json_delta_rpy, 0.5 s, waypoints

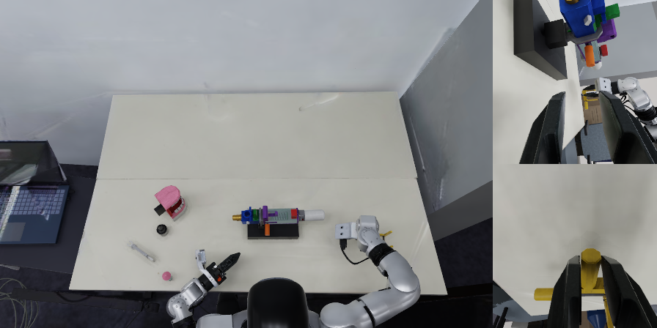R 262 -313 53, 0 -22 -98, 99 -14 3, 16. L 210 96 89, 65 -76 -6, -12 -17 98, 27. Camera -9 57 1138, 45 0 -89, -2 -100 -1

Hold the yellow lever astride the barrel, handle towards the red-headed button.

{"right": {"position": {"x": -15.5, "y": 121.6, "z": 49.2}, "rotation": {"roll": 23.4, "pitch": 7.2, "yaw": -3.5}, "grip": 0.00}, "left": {"position": {"x": -1.0, "y": -12.5, "z": 19.4}, "rotation": {"roll": 11.3, "pitch": -28.6, "yaw": -21.7}, "grip": 0.35}}
